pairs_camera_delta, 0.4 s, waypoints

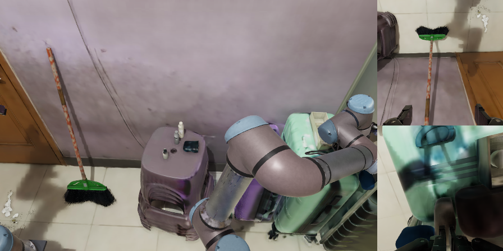R 673 134 1182, 33 67 66, 27 -74 62, 8. L -691 -49 1039, 4 15 99, -100 -5 5, 88. Camera 1717, 0 -64 -77

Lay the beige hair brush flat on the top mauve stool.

R: position x=-1 y=+8 z=+9 grip=+32
